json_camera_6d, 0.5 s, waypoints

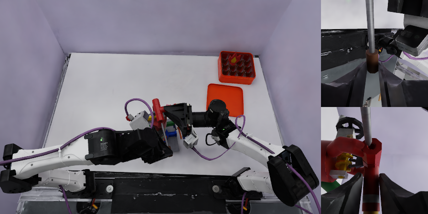R 24 19 820, -100 2 4, -4 -52 -85, 24. L 22 152 735, 58 0 81, 71 -49 -51, 17. Camera 965, 0 -51 -86
{"right": {"position": [0.024, 0.019, 0.820], "rotation": [-0.002, 0.856, -0.518, -0.043, -0.517, -0.855], "gripper": 0.024}, "left": {"position": [0.022, 0.152, 0.735], "rotation": [-0.400, -0.871, 0.286, 0.707, -0.491, -0.509], "gripper": 0.017}}

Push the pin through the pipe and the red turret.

{"right": {"position": [0.024, 0.019, 0.820], "rotation": [-0.002, 0.856, -0.518, -0.043, -0.517, -0.855], "gripper": 0.000}, "left": {"position": [0.019, 0.151, 0.732], "rotation": [-0.393, -0.874, 0.287, 0.707, -0.487, -0.514], "gripper": 0.000}}
